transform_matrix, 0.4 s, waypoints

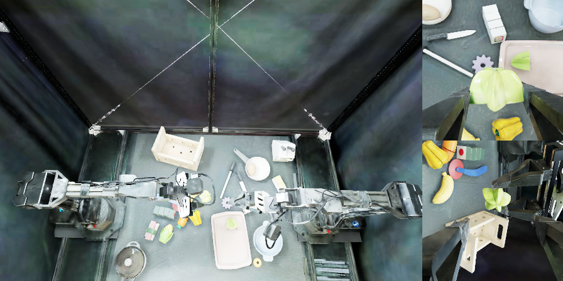R 2 -91 304, 0 82 -57, 0 57 82, 58. L 39 20 230, 8 -73 -67, -99 -16 5, 41. Camera -171 6 1130, 44 -1 -90, 2 -100 2
right matrix: -1.000 -0.002 -0.002 0.002 -0.003 0.573 0.820 -0.091 0.000 0.820 -0.573 0.304; gripper: 0.058
left matrix: 0.146 -0.986 0.079 0.039 -0.661 -0.156 -0.734 0.020 0.736 0.055 -0.674 0.230; gripper: 0.041

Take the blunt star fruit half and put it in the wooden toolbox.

right matrix: -1.000 -0.001 -0.003 0.003 -0.003 0.587 0.809 -0.093 0.001 0.809 -0.587 0.296
left matrix: 0.310 -0.940 0.140 0.083 -0.695 -0.325 -0.641 0.042 0.649 0.101 -0.754 0.229; gripper: 0.026
